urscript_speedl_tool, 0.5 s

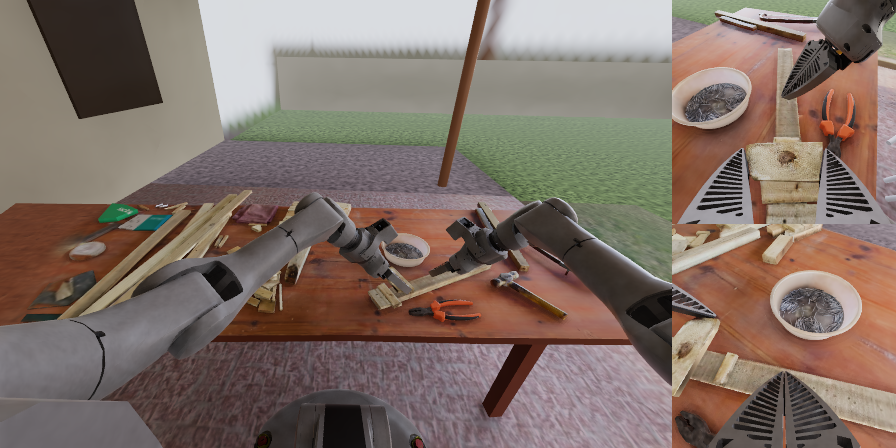R 316 561 661, -36 82 45, 79 0 62, 0. L 187 541 614, 61 74 27, 40 1 -92, 99. Base. Camera 615, 1 51 86, 100 -1 0

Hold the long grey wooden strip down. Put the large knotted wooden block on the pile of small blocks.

speedl(in_tool([0.009, 0.004, -0.021, -0.01, 0.00, 0.00]), a=5) # right
rq_move(255) # right
speedl(in_tool([-0.035, -0.042, -0.048, 0.05, 0.02, -0.07]), a=5) # left
rq_move(90) # left
set_base([0.000, 0.000, 0.000])
